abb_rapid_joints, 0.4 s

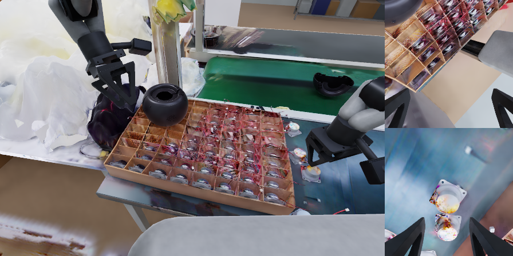R joints -19 101 -13 -142 -39 -65 -51, 326 -253 66, 1 -1 -100, -23 97 -1, 49. L joints -118 35 -118 -71 67 46 -92, 396 209 204, -41 -37 -83, -62 -55 55, 89. Torso joints 480. Base. Camera 62 60 459, 70 0 -72, -1 -100 -1
T_ROB_R: MoveAbsJ [-19.3,101.2,-13.3,-141.8,-38.8,-65.2,-50.6], vmax, fine, tool0;
T_ROB_R: g_MoveTo 48.6;
T_ROB_L: MoveAbsJ [-118.4,34.6,-118.1,-71.2,67.5,45.5,-91.5], vmax, fine, tool0;
T_ROB_L: g_MoveTo 89.2;
Set_torso [480.0];
Set_base [0.0,0.0,0.0];

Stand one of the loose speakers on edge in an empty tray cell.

T_ROB_R: MoveAbsJ [-16.6,99.8,-13.8,-141.8,-42.4,-64.0,-50.6], vmax, fine, tool0;
T_ROB_R: g_MoveTo 49.9;
Set_base [-0.2,-0.1,0.0];
